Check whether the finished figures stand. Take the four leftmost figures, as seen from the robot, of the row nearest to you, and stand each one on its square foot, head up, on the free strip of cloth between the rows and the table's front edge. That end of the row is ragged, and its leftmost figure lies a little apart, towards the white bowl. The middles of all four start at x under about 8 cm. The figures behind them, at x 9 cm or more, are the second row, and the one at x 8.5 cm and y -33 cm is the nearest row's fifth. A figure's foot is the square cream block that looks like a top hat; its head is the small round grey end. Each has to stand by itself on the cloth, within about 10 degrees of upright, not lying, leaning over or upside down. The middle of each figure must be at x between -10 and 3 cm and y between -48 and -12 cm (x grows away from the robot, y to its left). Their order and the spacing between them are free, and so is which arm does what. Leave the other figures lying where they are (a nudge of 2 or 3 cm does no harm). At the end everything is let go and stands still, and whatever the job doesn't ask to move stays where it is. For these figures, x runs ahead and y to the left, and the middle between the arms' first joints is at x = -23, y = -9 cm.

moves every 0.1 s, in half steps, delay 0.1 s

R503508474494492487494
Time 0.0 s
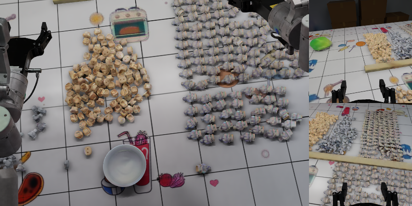C571 R546678371478558578596500526071e582668249 L429685354499529596600504500070e433677213

R507518448487484474494
R510520439488480470488
R510522439488478470488
R512524437486478470488e636414522
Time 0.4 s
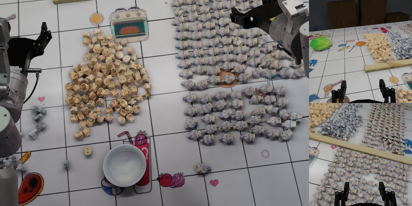C571 R545682359478569569591488540057e594662250 L429685354499529596600504500070e433677213

R522520440486478466488e623402531
R524514445488476466488
R517514446488474470488
R515516446488474472488
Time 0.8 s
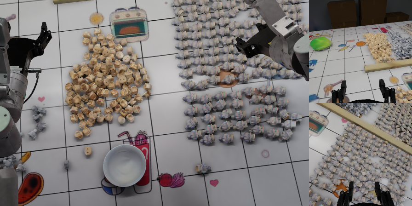C571 R546687345482580557578477558041e613645254 L429685354499529596600504500070e433677213

R515516446488474472488
R513514445487474476492
R511512449487474476500
R509512449487472478500
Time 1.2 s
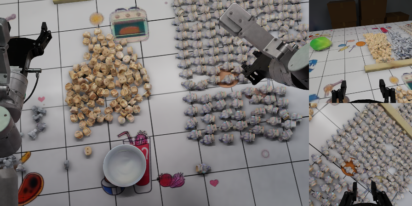C571 R547693332487589544561472574029e621630260 L429685354499529596600504500070e433677213

R509510451489472480500
R510510453488472482500
R507514450486470482500
R506514452486470484500
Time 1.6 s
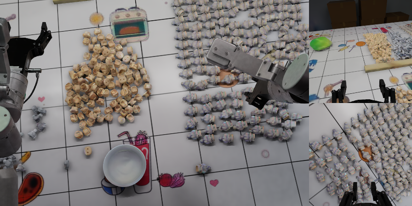C571 R548698319491595530540476589029e623618265 L429685354499529596600504500070e433677213

R504512452486470484500
R504514452484470486500e488454527
R502516454483470488500
R503504480493482493500
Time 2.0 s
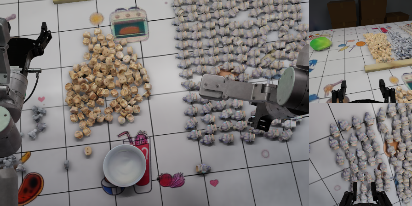C571 R549702309495598517520484597029e621611269 L429685354499529596600504500070e433677213

R500504482493484495500
R502510472489480494500
R501512474491482495500
R502506488496490497500e488474517
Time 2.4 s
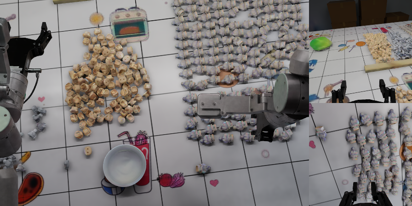C571 R550704302497600509504492600029e619606272 L429685354499529596600504500070e433677213

R502504488494490497500e488474517
R503502492497488496500
R501504492496490497500
R502506488494492497500
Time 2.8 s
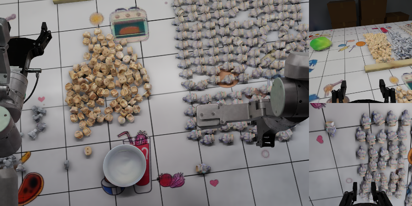C571 R550705299498600504497496600029e617603275 L429685354499529596600504500070e433677213

R501504490496492497500
R499504490496492499500
R502504488494492499500e488480513
R501502494e488482511
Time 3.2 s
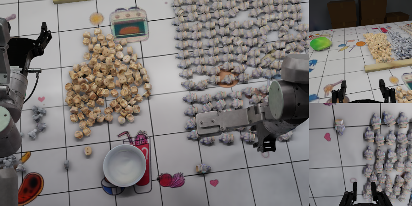C571 R550706296499600499492500600029e616602276 L429685354499529596600504500070e433677213

R501498506
R499500504
R500500502
hold
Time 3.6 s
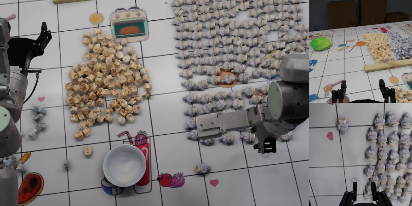C571 R550706297500600500491500600029e615601278 L429685354499529596600504500070e433677213

hold
R473504488502494502500
R447510475501486506500
R435512461499482508500
R435516461499482508500
R435518461499482508500
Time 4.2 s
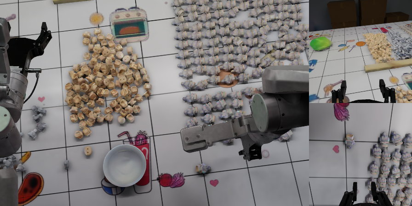C571 R539708292495600502481497598029e610604281 L429685354499529596600504500070e433677213

R441518462499484506500
R459514472497490504500
R482508483501450504500e469460522
R495502495509408507500e469426522
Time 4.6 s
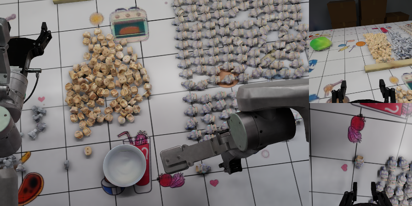C571 R530711286489599499461496592029e604604286 L429685354499529596600504500070e433677213

R505494507515394506500
R505494507515394506500
R505496505517396506500e501474496
R505496507519398507500e515492490
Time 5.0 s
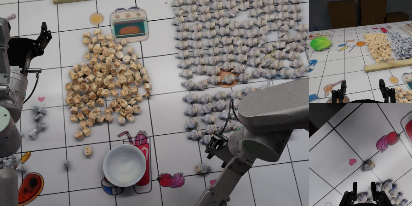C571 R530711287484599501407484534029e600593288 L429685354499529596600504500070e433677213

R504500501517400506500
R504500501519400507500
R504498503521398507500e515500490
R504498503523398507500e526512485
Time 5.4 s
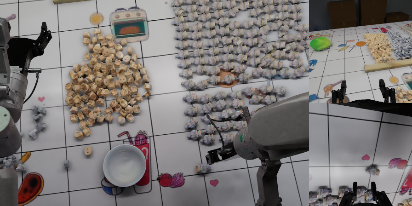C571 R530711287478598500413480455029e601590287 L429685354499529596600504500070e433677213

R500502500523404509500
R502502498525402507500
R502500498527400506500e515502490
R502498498529400506500e518504488
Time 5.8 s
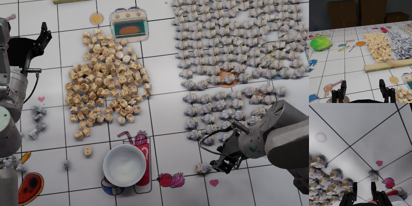C571 R530711287472596500469491405029e602590286 L429685354499529596600504500070e433677213

R487506490517440508500
R478514483505478505500
R474514482501490504500e506540503
R478512485502494502500e517548494
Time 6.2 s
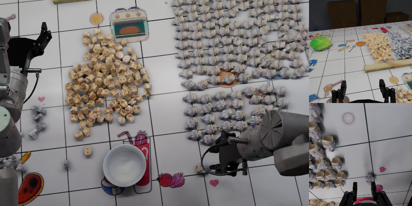C571 R527712286468595500498500400029e603593286 L429685354499529596600504500070e433677213

R486512486500498502500
R486510486
R487508490499496504500e511532493
R485508492e515538490
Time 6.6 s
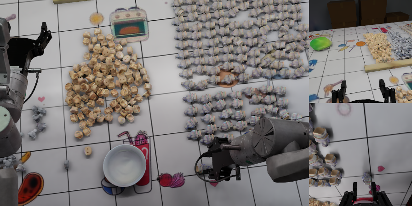C571 R524714284467594500501501400029e604599286 L429685354499529596600504500070e433677213

R489510490500500502500
R491506491
R495504493
R497502496e507512495
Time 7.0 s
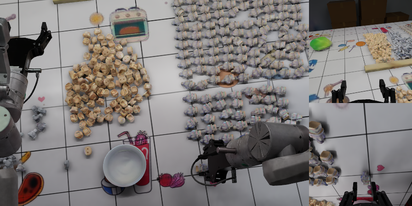C571 R522715283466594500501501400029e606603285 L429685354499529596600504500070e433677213

Re509510493
hold
hold
hold
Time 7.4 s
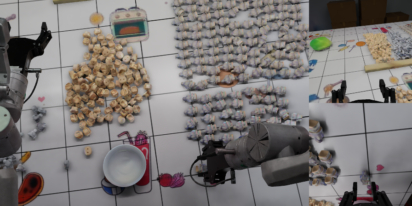C571 R522715283466594500501501400029e606605285 L429685354499529596600504500070e433677213

hold
R500514498498498500500
R500530498
R500530498
R501522496e507528493
R500510498500500502494e512522489
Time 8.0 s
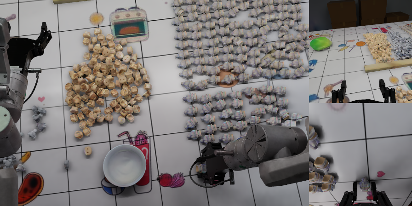C571 R522720283466594499503500400029e605607285 L429685354499529596600504500070e433677213

R502504498498502502494
R502502500500500500489
R500500502500500500492
R500500502500500500495
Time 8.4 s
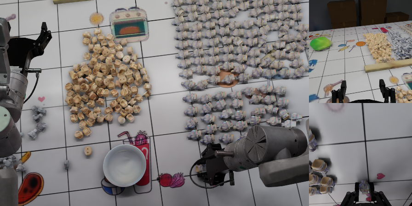C571 R522720282466594499502499400021e607609284 L429685354499529596600504500070e433677213

R500500502500500500495
R500500502500500500495
R499482496495510509505
R497464490489520521500
R500462484487522524500
R502470484485522524500
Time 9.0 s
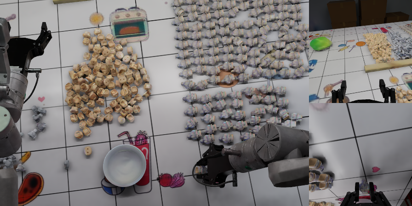C571 R521715280454589497493493401021e613608278 L429685354499529596600504500070e433677213

R503480480483522524500e550512444
R503490476483522524500e544516445
R502496482462550515500
R505502491438578508500
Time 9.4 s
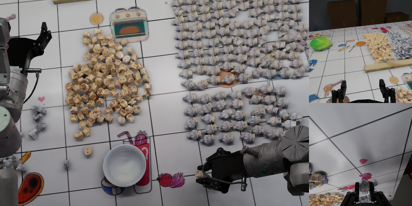C571 R521712276440580494472472408021e621610269 L429685354499529596600504500070e433677213

R504504501433582505500
R504504499431580505500
R504504501431578503500
R504504499429578503500
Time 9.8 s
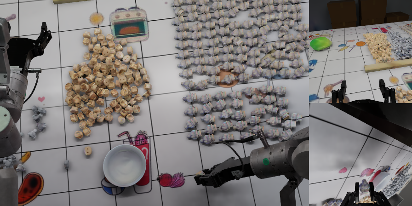C571 R520711276433574493432435466021e624613264 L429685354499529596600504500070e433677213

R504504501427576502500
R504504499425574502500
R504504501423572502500e509516481
R504504499423570504500e507518481
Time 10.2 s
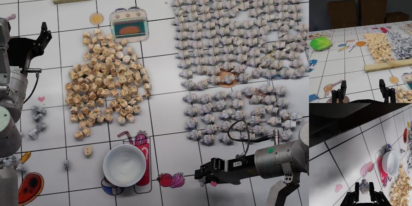C571 R520711277427568492436437544021e625615262 L429685354499529596600504500070e433677213

R504506497421568503500
R505506495417566501500
R502504488442542508500
R499506480469520518500
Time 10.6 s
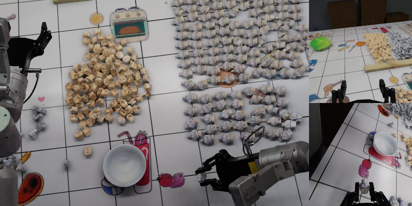C571 R520711276420559491469472591021e626618259 L429685354499529596600504500070e433677213

R499514476475514521500
R499518474475512521500
R499522476475510521500
R500524482478506517500
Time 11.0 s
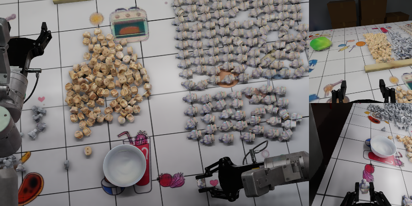C571 R519712272411544490482485597021e624622260 L429685354499529596600504500070e433677213

R500522486482504512500
R497518490487504510500
R497516490488502511500
R499518492489502509500
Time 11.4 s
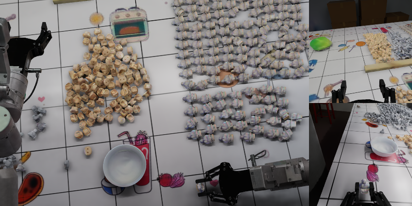C571 R519716271407535489486494599021e621628261 L429685354499529596600504500070e433677213

R499518494487502508500
R499514492489502509500
R499508494496502503500e495516493
R499504494
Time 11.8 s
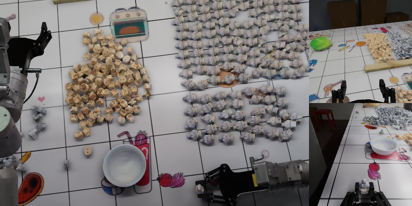C571 R519718270405529488488499599021e619632262 L429685354499529596600504500070e433677213

R501502496
R501502496
hold
hold
R500502498500498500516
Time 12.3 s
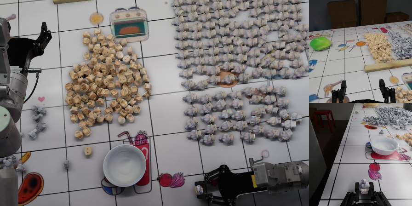C571 R519718270405529489488500599021e619632261 L429685354499529596600504500070e433677213

R500502498500498500516
R500500500500500500512
hold
hold
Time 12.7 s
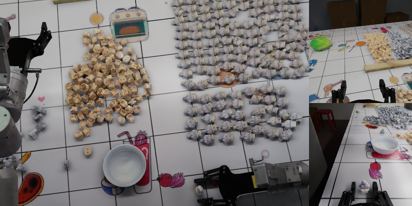C571 R519719270405529488487500599036e620631261 L429685354499529596600504500070e433677213

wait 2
R510484501502498484500
R520470503506496469500
R520458515510496467500
R518460519512496467500
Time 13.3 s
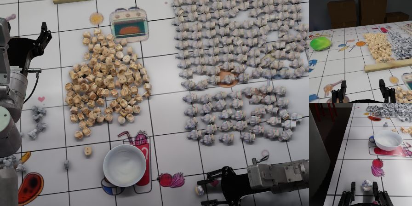C571 R522716269413547487485500599036e624624259 L429685354499529596600504500070e433677213

R511466524512496467494
R504468529510496467494
R497474534510494467494
R493478535512494467500
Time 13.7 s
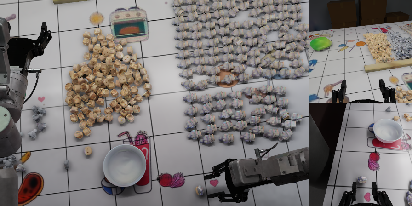C571 R525712273429569487481499598031e627616258 L429685354499529596600504500070e433677213

R489484539512494467500
R485486538512494467500
R483488540512492467500
R481490538510492467500
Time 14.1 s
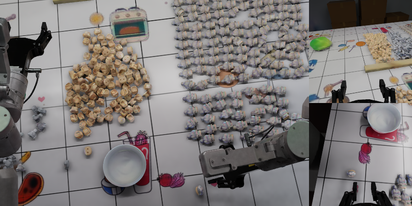C571 R525711280450586491477497597029e623615265 L429685354499529596600504500070e433677213

R479496538510494467500e447518564
R477498535510492467500e437520566
R478504531508492469500
R478504529508494471500
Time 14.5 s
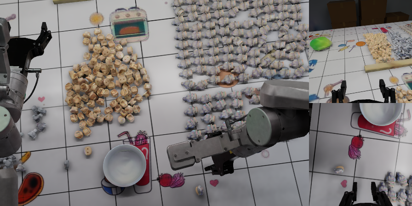C571 R523712287474597495473498596029e612618277 L429685354499529596600504500070e433677213

R483502522507496481500
R486504514506494483500
R494506513507496479500
R490504515507496479500
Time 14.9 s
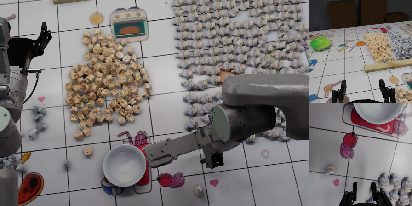C571 R521714291490600499471498596029e601618286 L429685354499529596600504500070e433677213

R490502511504496486500
R493506509504496482500
R499510510508496473500e423484536
R493506507507494479500e425474534
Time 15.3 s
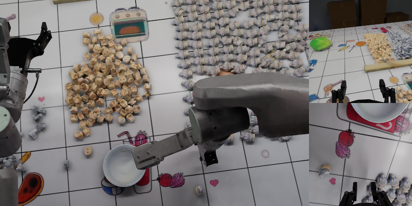C571 R521716292506600502469500595029e591617292 L429685354499529596600504500070e433677213

R491500509505496491500
R497496510
R499498506
hold
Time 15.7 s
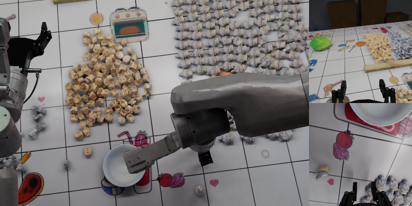C571 R520716292510599504467500595029e583615295 L429685354499529596600504500070e433677213

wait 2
R500514502
R500530502500498500500
R501530496
R501520496
